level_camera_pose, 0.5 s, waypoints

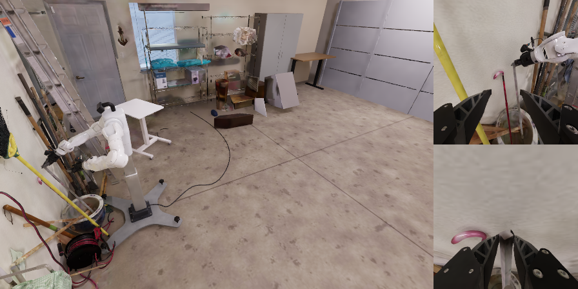R -1498 1151 1434, -72 51 -47, -52 4 85, 23. L -1160 1070 1308, -94 30 19, 20 0 98, 59. Camera 1974, 0 54 84, 100 0 0
R126788608428551453448504585023 L210767577406530519520500598059

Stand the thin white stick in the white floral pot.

R120800606429555455448503585000 L211769577407531519520500598060
